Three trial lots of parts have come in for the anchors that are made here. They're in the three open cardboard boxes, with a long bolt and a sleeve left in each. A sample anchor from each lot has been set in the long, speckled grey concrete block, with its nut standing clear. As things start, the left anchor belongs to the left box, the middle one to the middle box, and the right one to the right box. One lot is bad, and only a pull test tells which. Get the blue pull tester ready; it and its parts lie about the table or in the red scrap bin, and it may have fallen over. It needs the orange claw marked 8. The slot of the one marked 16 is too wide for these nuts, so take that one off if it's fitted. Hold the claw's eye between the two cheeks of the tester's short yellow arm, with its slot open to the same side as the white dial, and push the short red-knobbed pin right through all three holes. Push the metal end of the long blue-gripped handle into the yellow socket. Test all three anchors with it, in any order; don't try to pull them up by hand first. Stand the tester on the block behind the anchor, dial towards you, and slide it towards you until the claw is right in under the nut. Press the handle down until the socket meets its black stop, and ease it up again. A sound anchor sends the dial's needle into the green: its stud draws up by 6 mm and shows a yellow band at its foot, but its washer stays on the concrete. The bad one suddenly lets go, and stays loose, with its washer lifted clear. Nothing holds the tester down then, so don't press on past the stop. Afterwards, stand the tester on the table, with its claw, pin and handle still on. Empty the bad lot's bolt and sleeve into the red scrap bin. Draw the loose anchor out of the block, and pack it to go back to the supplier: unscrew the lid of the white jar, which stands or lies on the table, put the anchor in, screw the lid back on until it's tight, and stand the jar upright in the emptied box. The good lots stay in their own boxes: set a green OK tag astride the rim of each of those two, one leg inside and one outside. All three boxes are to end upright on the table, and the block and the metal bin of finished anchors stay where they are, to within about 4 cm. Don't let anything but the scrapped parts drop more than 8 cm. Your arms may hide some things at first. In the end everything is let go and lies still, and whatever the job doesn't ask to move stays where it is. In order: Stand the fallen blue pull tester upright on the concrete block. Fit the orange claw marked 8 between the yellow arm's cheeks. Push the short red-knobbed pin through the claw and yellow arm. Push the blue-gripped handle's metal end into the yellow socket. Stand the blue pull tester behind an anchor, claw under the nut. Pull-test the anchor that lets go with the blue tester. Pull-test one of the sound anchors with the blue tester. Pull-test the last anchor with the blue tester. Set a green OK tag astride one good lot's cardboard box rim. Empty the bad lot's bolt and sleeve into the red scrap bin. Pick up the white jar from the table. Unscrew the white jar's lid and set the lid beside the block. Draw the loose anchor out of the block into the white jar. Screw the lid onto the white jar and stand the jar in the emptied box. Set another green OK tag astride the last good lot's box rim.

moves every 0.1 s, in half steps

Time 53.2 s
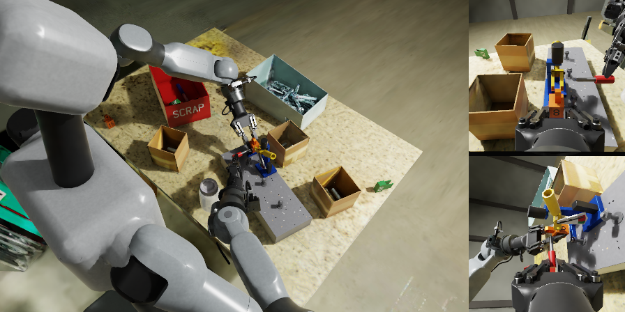C552 R509732430503528596516595472015e538690276 L523745447539564434414501449027e425650466

R499508502
R504504501
R506504502
R506502502
R506502502
R506502502
R506502502
R506502502
R504504501
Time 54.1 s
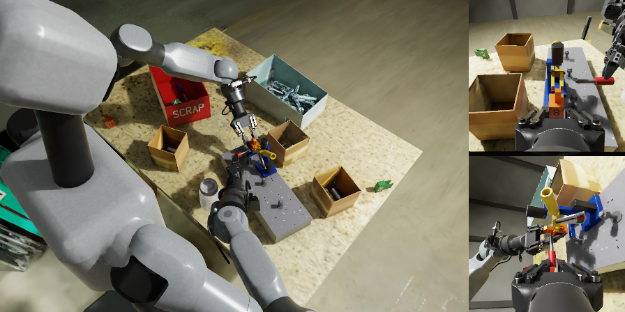C552 R509733431503528596516595471015e538691277 L523745447539564434414501449027e426650466

hold
hold
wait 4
L504504495499502498490e502506499
L510514486e507514498
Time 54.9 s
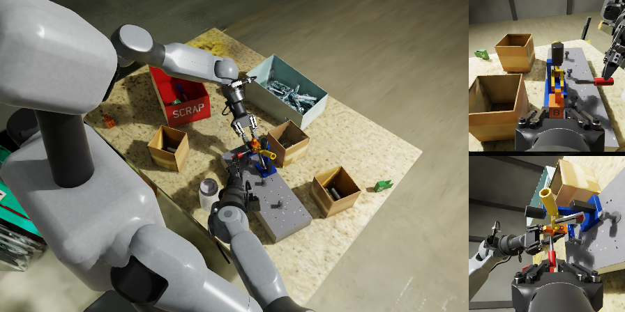C552 R509733431504529596516594471015e538691277 L524745446540564434414501450027e426651466

L511516482499502496490e507514498
L505510489e502506499
L499502496
L499502498
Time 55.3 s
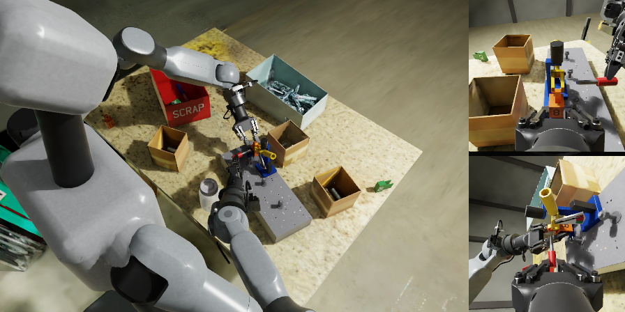C552 R509733431504528596516595471015e538691277 L525747444540563433413503450027e427652465

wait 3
R502502501
R505504504499502502490 L500502500501500502490
R507506504 L501502496
R509504505 L504498495
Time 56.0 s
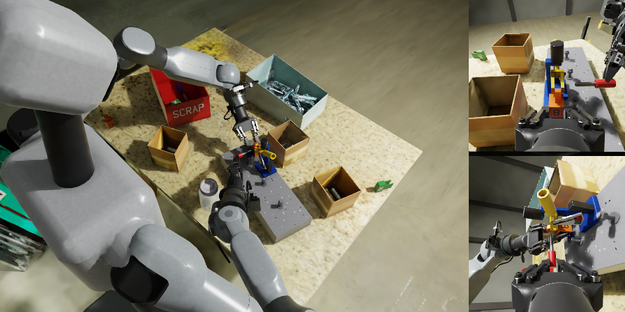C552 R510734431504529596515595471015e538691277 L525747444540563433413502450027e427652465

R509504505500502500490 L504500495
R507500506 L502500494
R505500505 L502500492
R507502504 L502500492
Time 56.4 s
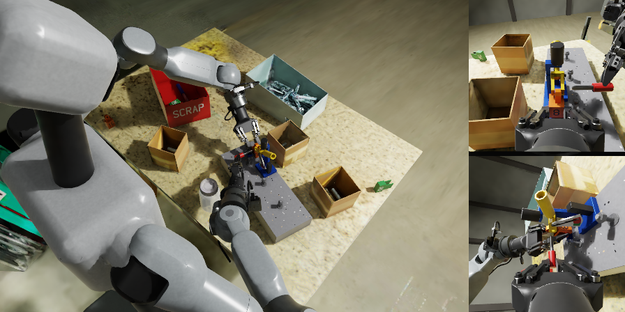C552 R511735432505529596515595471015e538692278 L526747442540563434413502450027e428652465

R509502505500502500490e492512498 L504500493
R507500504e492514498 L505500491
R504504501 L504500493
R504504501 L502502494
